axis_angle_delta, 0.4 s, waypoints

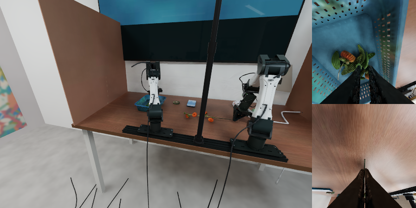R 302 -245 21, -4 31 -95, -99 -11 1, 1. L 420 370 63, -8 -19 -98, -33 -92 21, 19. Camera -597 77 459, 89 25 -38, 27 -96 0

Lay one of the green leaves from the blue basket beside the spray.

right position: 0.0 0.0 0.0; gripper: 0.0
left position: -0.2 -0.7 -0.4; rotation: -0.71 0.38 -0.59 1.7; gripper: 2.0
